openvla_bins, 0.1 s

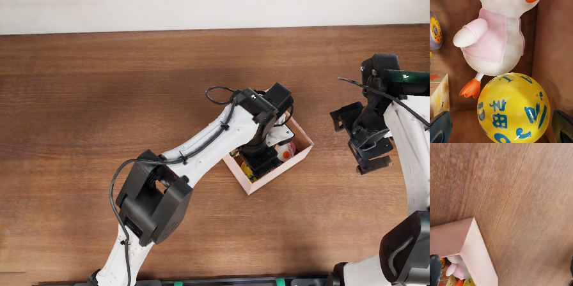R 296 12 776, 1 39 92, 33 87 -37, 99. L 94 43 865, 12 44 89, 54 72 -43, 76. Camera 901, -1 -37 -93

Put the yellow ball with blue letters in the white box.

128 128 128 128 128 128 255 128 126 126 128 128 128 196
